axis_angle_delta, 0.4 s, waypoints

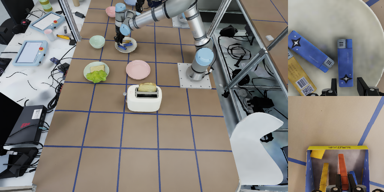R 496 -281 93, 24 10 -96, -36 93 0, 12. L 636 73 43, 9 10 -99, 51 85 13, 34. Camera 456 1138 999, -4 -49 -87, -100 -1 5

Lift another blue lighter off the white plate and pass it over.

right position: 0.2 0.2 -1.7; rotation: 0.79 -0.22 0.57 0.1; gripper: 0.0
left position: 0.0 0.3 -1.7; rotation: 0.65 0.13 -0.75 0.6; gripper: 3.5
